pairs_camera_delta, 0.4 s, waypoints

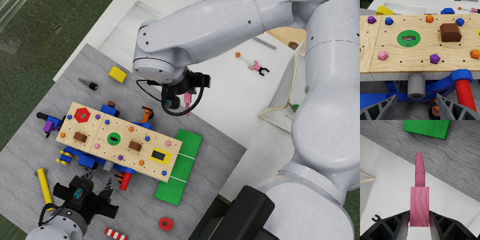R 18 -68 1032, 24 24 94, -96 -6 26, 15. L -178 132 984, 24 -48 84, 94 34 -7, 37. Camera 1240, 0 -23 -97

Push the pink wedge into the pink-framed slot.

R: position x=-111 y=-7 z=+4 rotation rx=-8.0 ry=-9.6 rz=+12.3 grip=-15 | L: position x=+0 y=+0 z=+0 rotation rx=+0.1 ry=+0.1 rz=+0.1 grip=+1
